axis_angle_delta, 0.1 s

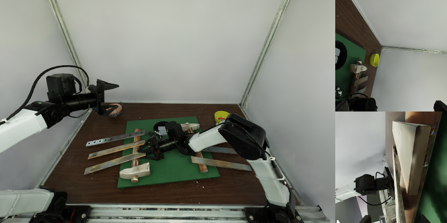R 230 119 86, -21 94 -27, 5 -26 -96, 46. L 341 226 328, 68 -69 -25, 17 -18 97, 88. Camera -167 7 665, 77 0 -63, 1 -100 1

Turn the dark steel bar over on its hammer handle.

right position: 0.5 0.1 -0.1; rotation: 0.24 -0.04 -0.97 1.6; gripper: 4.6
left position: 0.0 0.0 0.0; gripper: 8.8
